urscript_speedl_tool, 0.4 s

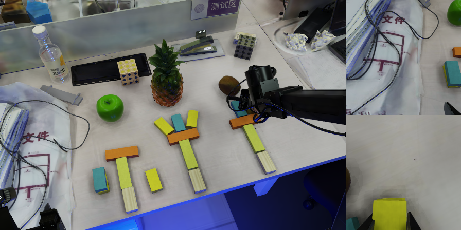R 245 696 546, 11 76 64, 99 0 -17, 29. L -286 556 161, -22 57 79, 96 0 27, 87. Camera 720, 0 82 58, 100 0 0

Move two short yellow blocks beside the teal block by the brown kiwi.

speedl(in_tool([0.000, 0.000, 0.000, 0.00, -0.01, 0.00]), a=5) # right
rq_move(205) # right
speedl(in_tool([0.000, 0.000, 0.000, 0.00, 0.00, 0.00]), a=5) # left
rq_move(1) # left
